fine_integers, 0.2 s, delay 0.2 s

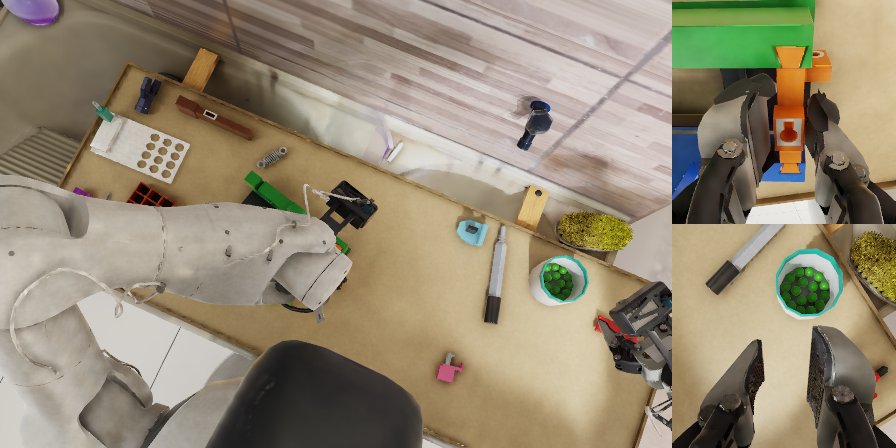R 386 -329 208, 36 55 -75, 84 -54 2, 26. L 309 75 90, 15 -3 -99, -26 -97 -1, 17. Camera 189 1 1060, 19 8 -98, 40 -91 0
38623,-32945,20783,-23423,-12896,-8871,2646,30867,7534,9017,30972,-4044,2460,1731

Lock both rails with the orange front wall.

38623,-32945,20775,-23431,-12887,-8860,2708,30849,7533,8747,30973,-4035,2508,3488
